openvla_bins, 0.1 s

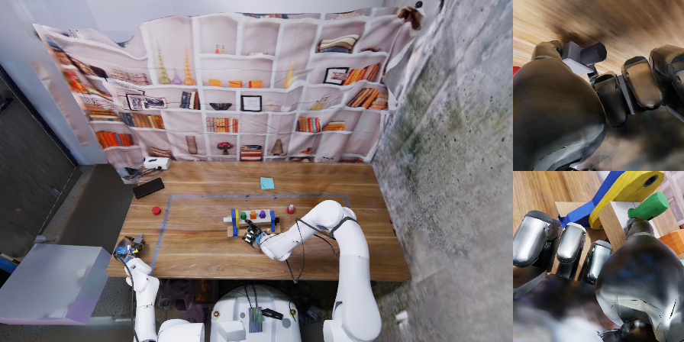R -51 264 1309, -45 -63 63, 0 -70 -71, 27, tips 43 -149 238, 44 -186 237, 36 -146 143, 59 -145 137, 72 -151 119. L -602 363 1315, 10 15 98, -97 -18 13, 36, tips -45 151 225, -45 201 224, -21 159 126, 2 160 127, 18 171 111. Camera 1289, 2 -62 -78

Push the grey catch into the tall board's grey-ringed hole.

128 128 128 128 128 128 0 128 128 128 128 128 128 128 128 128 128 128 128 128 128 128 140 125 128 127 133 136 0 128 128 128 128 128 128 128 128 128 128 128 128 128 128 128
